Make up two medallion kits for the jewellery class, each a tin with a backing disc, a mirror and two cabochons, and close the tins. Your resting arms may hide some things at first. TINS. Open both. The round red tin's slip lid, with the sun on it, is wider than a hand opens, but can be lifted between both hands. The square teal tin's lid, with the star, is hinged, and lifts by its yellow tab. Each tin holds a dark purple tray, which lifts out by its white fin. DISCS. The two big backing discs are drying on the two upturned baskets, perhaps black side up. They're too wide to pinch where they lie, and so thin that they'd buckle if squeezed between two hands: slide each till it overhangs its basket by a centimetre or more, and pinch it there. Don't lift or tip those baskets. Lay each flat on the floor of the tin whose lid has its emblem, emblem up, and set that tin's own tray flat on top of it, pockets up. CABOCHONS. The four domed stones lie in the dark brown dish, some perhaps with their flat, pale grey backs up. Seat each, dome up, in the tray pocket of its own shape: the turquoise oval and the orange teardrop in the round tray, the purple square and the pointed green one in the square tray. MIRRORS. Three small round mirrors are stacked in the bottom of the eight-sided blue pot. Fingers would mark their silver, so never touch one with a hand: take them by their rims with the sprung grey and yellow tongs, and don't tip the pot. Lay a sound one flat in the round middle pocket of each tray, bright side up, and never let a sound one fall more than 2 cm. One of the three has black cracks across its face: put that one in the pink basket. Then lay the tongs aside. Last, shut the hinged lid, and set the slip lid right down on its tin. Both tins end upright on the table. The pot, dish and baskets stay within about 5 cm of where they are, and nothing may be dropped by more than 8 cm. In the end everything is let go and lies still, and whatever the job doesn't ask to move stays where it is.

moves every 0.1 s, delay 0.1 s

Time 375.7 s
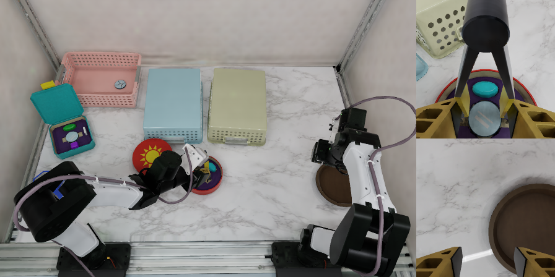C559 R593709359511594533596498473046 L504721358569550552560500420037

L500500500500500500495
hold
L500497500501500499500
L500494500
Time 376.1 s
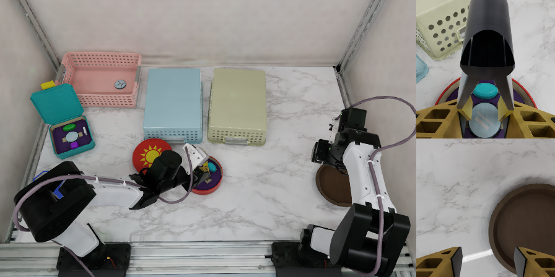C559 R593709359511594533596498473046 L504720358569550552560500420029

L500489501502500498500
L501485501503500497500
L501479501504500496500
L502474502505500494500
L499469500505500494500
L496468497505500494500
L494467494502500498500
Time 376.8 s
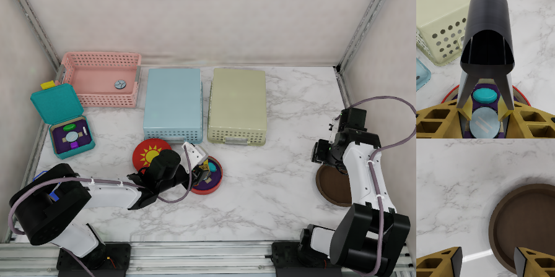C559 R593709359511594533596498473046 L504716358570546554560501420029

L492471492498500502500
L491470493496499503500
L491468494496499503500
L485479492492496504500
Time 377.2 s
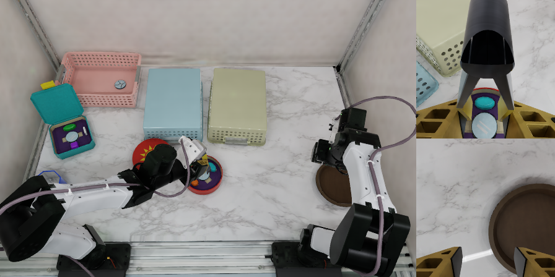C559 R593709359511594533596498473046 L504705357571545554560501420029

L481490490488494505500
L476502488483491506500
L472509487481490507500
L468512486479487507500
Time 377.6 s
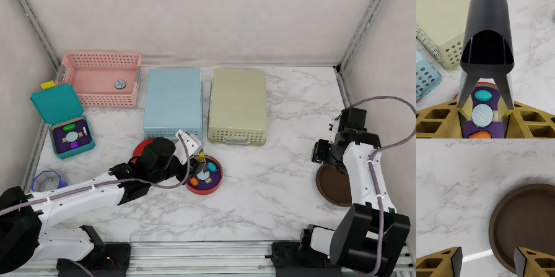C559 R593709359511594533596498473046 L501701355568553552563496422029

L465513485478486506500
L464513484477484506500
L463513483477483506500
L462513481475482506500
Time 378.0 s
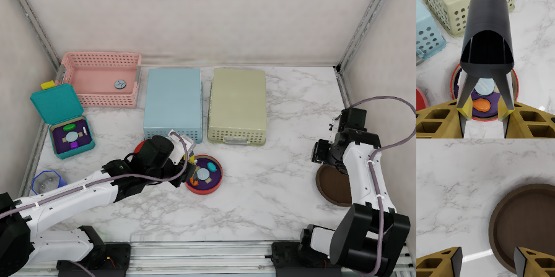C559 R593709359511594533596498473046 L493705352558567546572485432029

L461514480474482506500
L459515478472480506500
L459515474471480506500
L460516471468480505500
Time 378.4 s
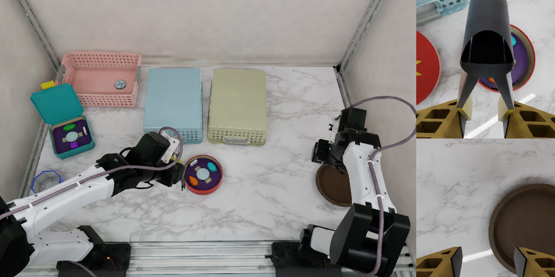C559 R593709359511594533596498473046 L482710349545580539584477451029

L461517469467480504500
L462519469466479503500
L463521467464479504500
L464522467464478503500
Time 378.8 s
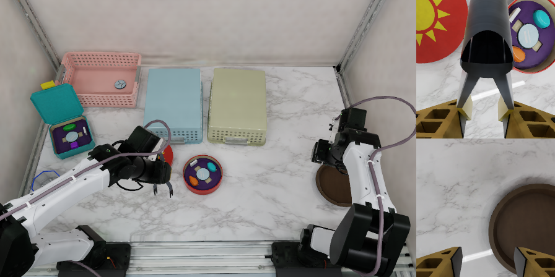C559 R593709359511594533596498473046 L471714345536590526593470477029

L465520467464478502500
L466519467465477502500
L466518467464477501500
L467517468465476501500
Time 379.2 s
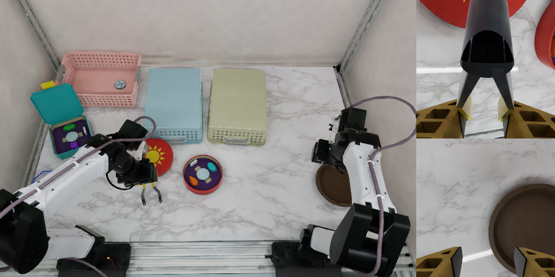C559 R593709359511594533596498473046 L459721342530595507595470509029

L467516469465476500500
L471518469468478500500
L475519469470480500500
L486514470477487499500
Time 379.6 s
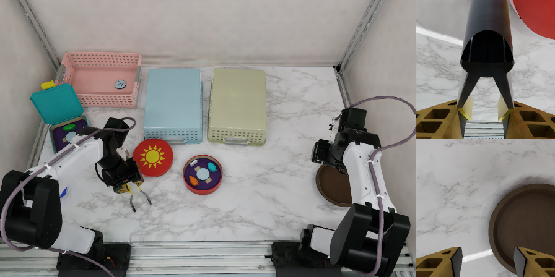C559 R593709359511594533596498473046 L448729340529595490589477540029

L494510470482493499500
L500504470486497499500
L500502470487498499500
L500502471487498499500
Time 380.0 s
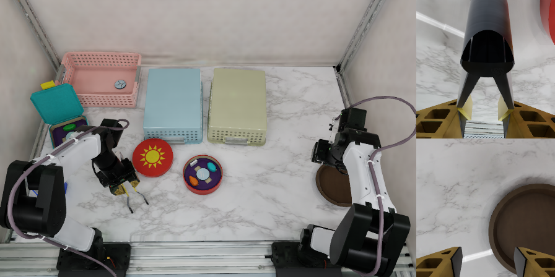C559 R593709359511594533596498473046 L445732340529595486586481547029

L500502471487498499500
L500502471487498499500
L500502471487498499500
L500501473488498499500
L500499479490498499500
L499498485493499499500
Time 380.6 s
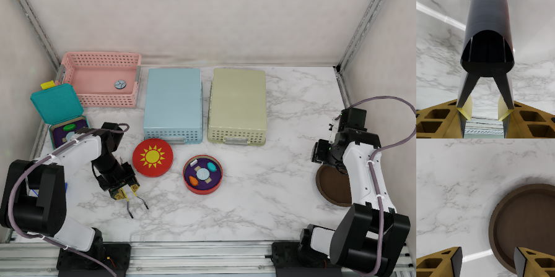C559 R593709359511594533596498473046 L445733335530593480585483549029

L499498491496499500500
L499499495
L500500498
hold
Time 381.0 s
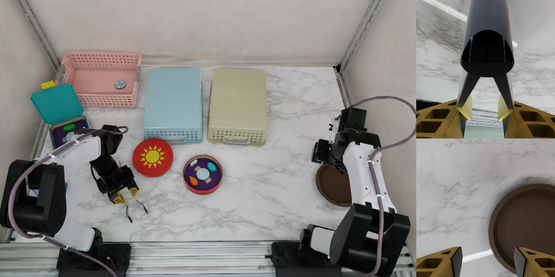C559 R593709359511594533596498473046 L445732332531592476585485551029

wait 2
L500507501495501501500
L500514501490501501500
L500520502487500502500
L501518507488501502500
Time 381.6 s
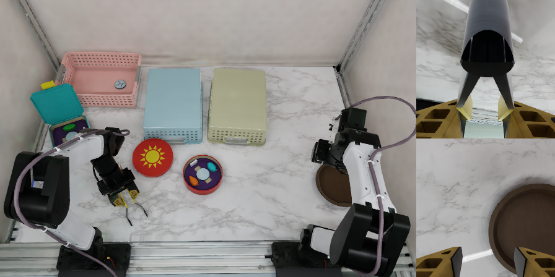C559 R593709359511594533596498473046 L445736329530590467585491552029

L501513512493501501500
L502510512495500501500
L501505510
L501502509
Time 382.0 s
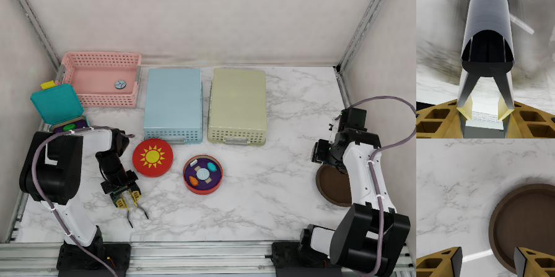C559 R593709359511594533596498473046 L444741329528585456585499553029

L501499509502501500520
L501499509502501500520
L501499509502501500511
L501499508
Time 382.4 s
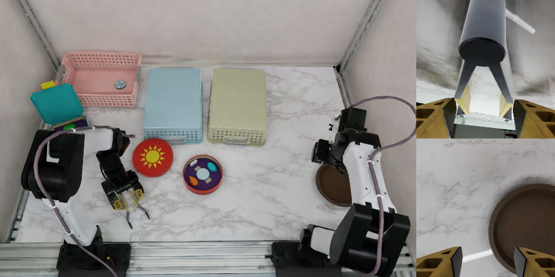C559 R593709359511594533596498473046 L445741330528585456585500553048

L501499506
L500500503
hold
hold
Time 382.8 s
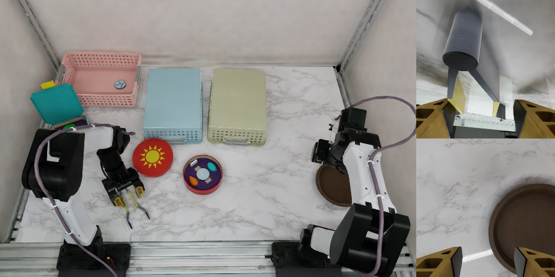C559 R593709359511594533596498473046 L445741332528586457585499553049

L499490499507500499500
L499480500513500498500
L499470499520501497500
L499467499524502497500
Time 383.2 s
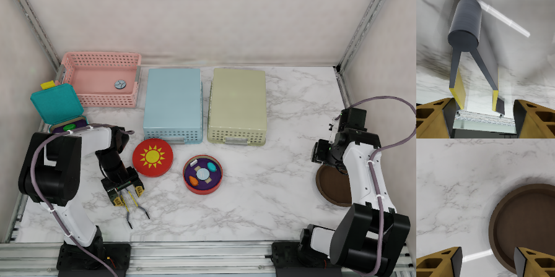C559 R593709359511594533596498473046 L445738333529588463585494553049

L492473519523503499500
L485480541520505501500
L477483561520505504500
L473482573522505505500
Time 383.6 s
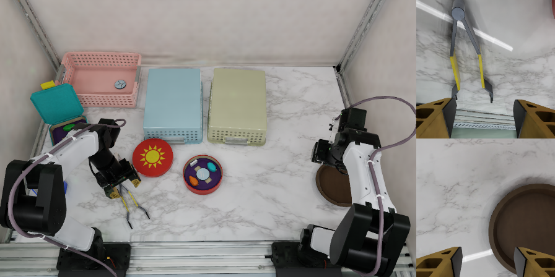C559 R593709359511594533596498473046 L444729340532593483584480550049

L468481572522506507505
L465481571522506509505
L460480570522506510505
L457478570523505511500
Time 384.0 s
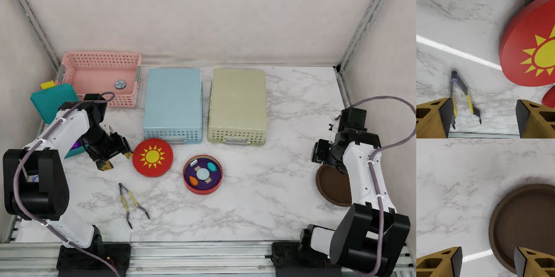C559 R593709359511594533596498473046 L436722361528596499586475544053

L453476569523504513500
L450474569523504514500
L447472568523504515500
L443471567523504516500
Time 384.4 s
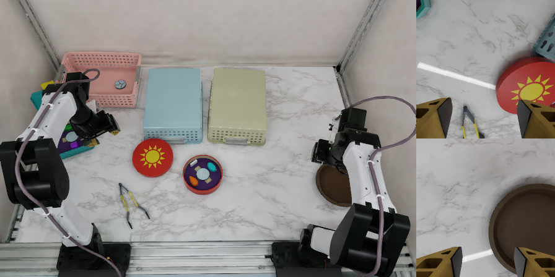C559 R593709359511594533596498473046 L423714379521597515589475539055

L440469563522503518500
L437467562522502519500
L434464559522502520500
L431462557522501521500
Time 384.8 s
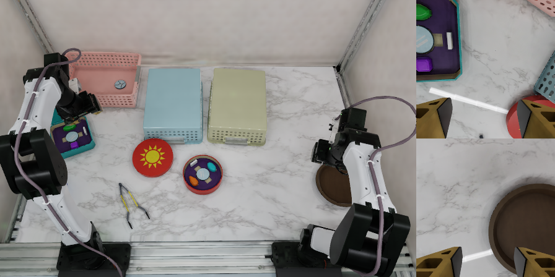C559 R593709359511594533596498473046 L407706394510595528591480535055

L429460553521500522500
L427458551521500523500
L430462545519499522500
L434466540518498521500
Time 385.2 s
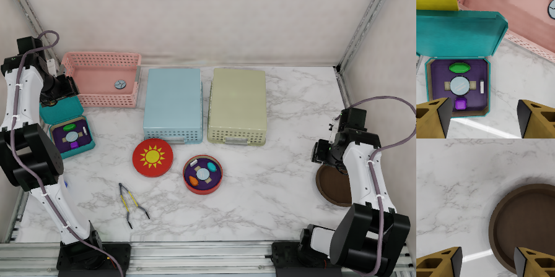C559 R593709359511594533596498473046 L388697406497591541593488534055

L453477530515499516500
L470485524512499512500
L482487521511500509500
L485488520510500508500
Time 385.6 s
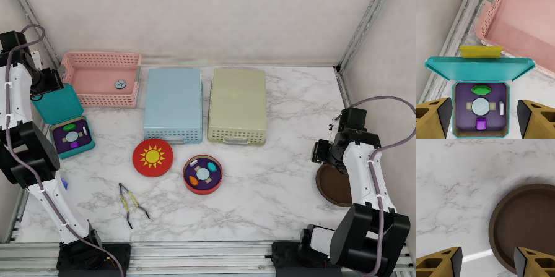C559 R593709359511594533596498473046 L378694410489588546594494535055

L485488519510500508500
L485489519509500508500
L486489518509500508500
L486489518509499508500
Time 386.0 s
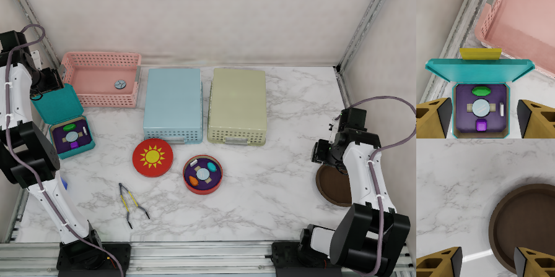C559 R593709359511594533596498473046 L378694410489588546594494534055

L486489518509499507500
L489491515508499506500
L492493512507499504500
L494495509505500503500
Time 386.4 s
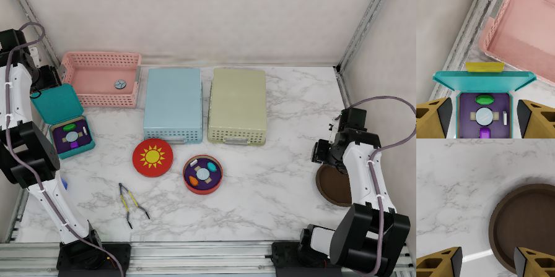C559 R593709359511594533596498473046 L376692413485585550594497534055

L496495506503500502500
L498495504
L499497502
L500498501
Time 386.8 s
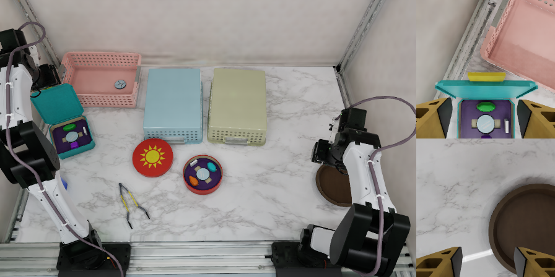C559 R593709359511594533596498473046 L374691415483583552594498534055

hold
hold
hold
hold
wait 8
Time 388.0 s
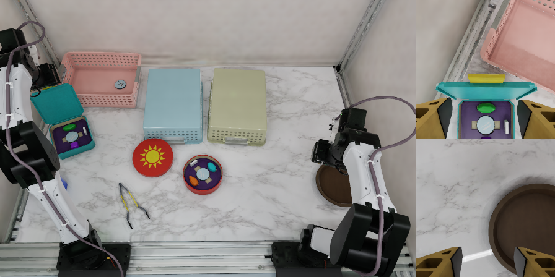C559 R593709359511594533596498473046 L374691415482583553594498534055

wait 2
L498506506502500500500
L495511513504500501500
L493517517503500501500
L493524518
L496526512498500499500
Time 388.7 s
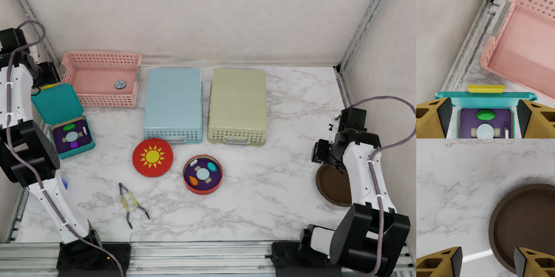C559 R593709359511594533596498473046 L373692418482581555594498534055

L498522506
L499513502499500499500
L500508501
L500508500
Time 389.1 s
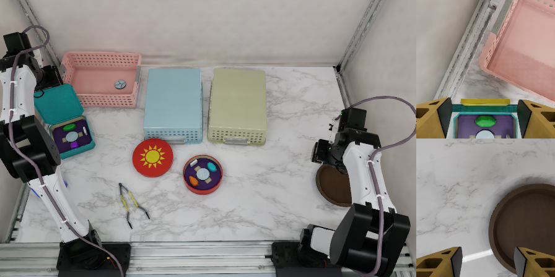C559 R593709359511594533596498473046 L372698420482583553594498534055

L500508500
L500509499499500499495
L501509499499500499495
L501509499499500499495
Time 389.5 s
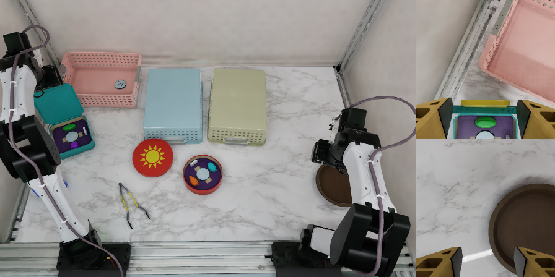C559 R593709359511594533596498473046 L372698420482583553594498534052

L501509499499500499495
L501508499499500499495
L500506499499500499495
L500503500500500499495
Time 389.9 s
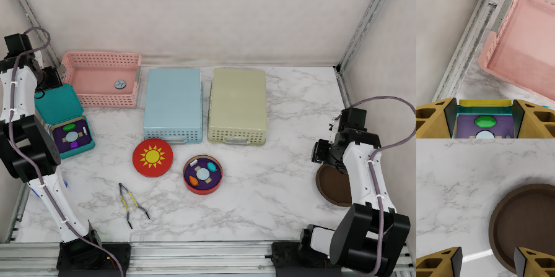C559 R593709359511594533596498473046 L372699420482583553594498534046

L500502500500500499495
L500502500500500500495
L500501500500500500495
L500501500500500500495
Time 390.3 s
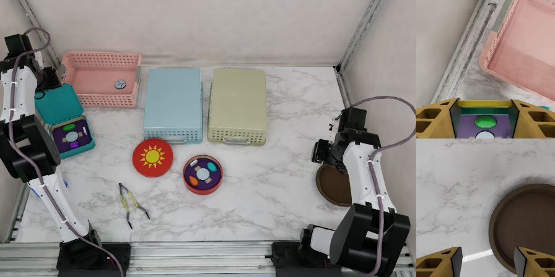C559 R593709359511594533596498473046 L372700420482583553594498534040

L500501500500500500495
L500501500500500500495
L500501500500500500509
hold
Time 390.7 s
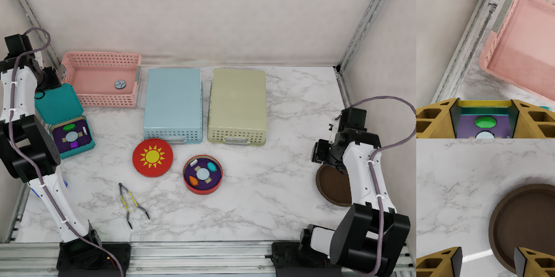C559 R593709359511594533596498473046 L372700420482583553594498534040

hold
hold
hold
hold
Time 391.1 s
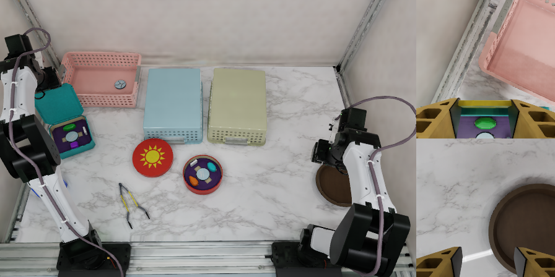C559 R593709359511594533596498473046 L372700420482583553594498534040

L501500497
L502499496500498500500
L503498493
L505496489
L508493484
L510491480499499499500
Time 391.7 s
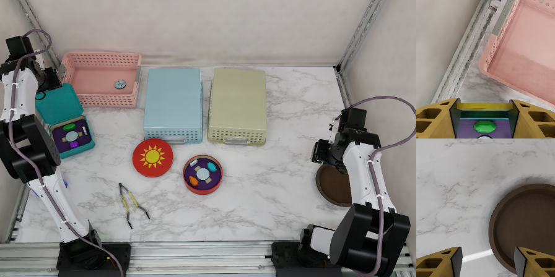C559 R593709359511594533596498473046 L372701421482582555594498535040

L511490477
L513490473499499499500
L514489471
L515490469
